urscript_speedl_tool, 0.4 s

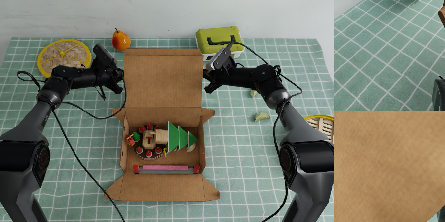R 120 689 513, -66 56 50, 60 -1 80, 0. L -141 694 513, 65 57 51, 61 0 -79, 0. Camera 851, 0 88 47, 100 0 0

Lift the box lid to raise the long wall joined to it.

speedl(in_tool([0.003, -0.049, -0.046, 0.00, 0.00, 0.00]), a=5) # right
rq_move(255) # right
speedl(in_tool([0.003, 0.046, -0.046, 0.00, 0.00, 0.00]), a=5) # left
rq_move(255) # left
